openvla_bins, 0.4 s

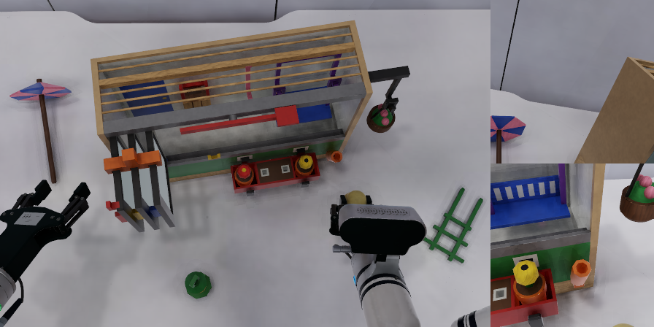R 168 63 839, 1 -46 89, 100 1 -1, 31. L -233 38 699, 30 -63 72, 93 4 -36, 53. Camera 868, 0 -30 -96

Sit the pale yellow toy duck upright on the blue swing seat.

120 114 107 130 125 120 119 128 128 128 128 128 128 252
